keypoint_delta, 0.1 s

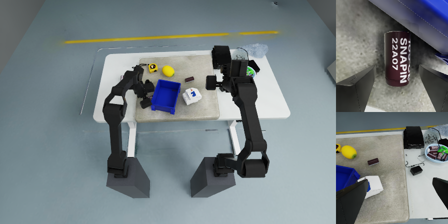R 254 642 548, -1 64 77, 100 1 1, 86. L -142 905 616, 24 97 7, 37 -3 -93, 58. Camera 920, -1 86 50, 100 1 0

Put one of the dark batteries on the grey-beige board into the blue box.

R500500500 L501509501486501535516499461
